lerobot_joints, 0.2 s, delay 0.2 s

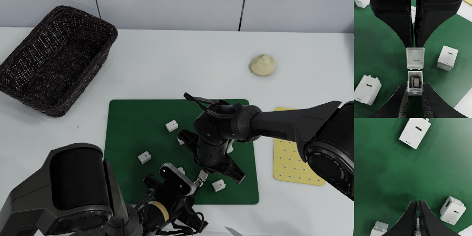R joints 48 112 -61 -5 43 91, 234 -64 35, 3 -1 -100, -64 -77 -1, 3. L joints -76 124 -31 -36 -53 6, 190 -27 17, 61 -53 -58, -67 -74 -2, 15. Camera -120 -2 866, 50 1 -86, 1 -100 -1
{"right_j1.pos": 47.6, "right_j2.pos": 112.2, "right_j3.pos": -61.1, "right_j4.pos": -5.3, "right_j5.pos": 42.9, "right_j6.pos": 90.7, "right_grip.pos": 3, "left_j1.pos": -75.8, "left_j2.pos": 124.0, "left_j3.pos": -31.4, "left_j4.pos": -36.3, "left_j5.pos": -53.5, "left_j6.pos": 6.1, "left_grip.pos": 15}

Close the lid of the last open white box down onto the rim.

{"right_j1.pos": 52.2, "right_j2.pos": 111.9, "right_j3.pos": -61.2, "right_j4.pos": -5.3, "right_j5.pos": 43.6, "right_j6.pos": 95.9, "right_grip.pos": 1, "left_j1.pos": -75.8, "left_j2.pos": 124.0, "left_j3.pos": -31.3, "left_j4.pos": -36.3, "left_j5.pos": -53.5, "left_j6.pos": 6.1, "left_grip.pos": 12}
